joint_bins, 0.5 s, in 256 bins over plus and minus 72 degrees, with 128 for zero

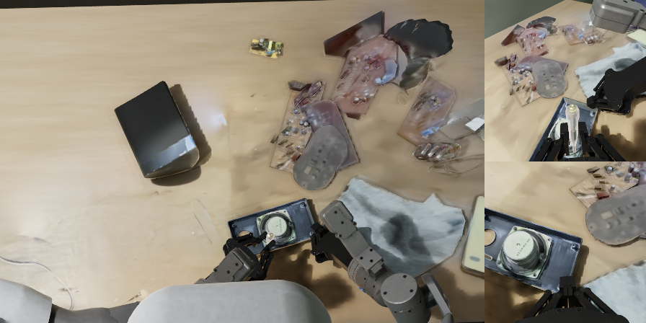R joints -40 25 -10 -113 -1 22 17, 256 -142 32, 56 43 -71, 60 -80 0, 0. L joints -37 42 117 -116 -37 -10 49, 225 -44 116, 61 -69 -38, -75 -66 0, 12. Camera 112 3 1172, 24 -1 -97, -3 -100 0

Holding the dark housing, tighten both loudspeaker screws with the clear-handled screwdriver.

128 128 128 128 128 128 128 0 134 124 126 131 131 128 139 0
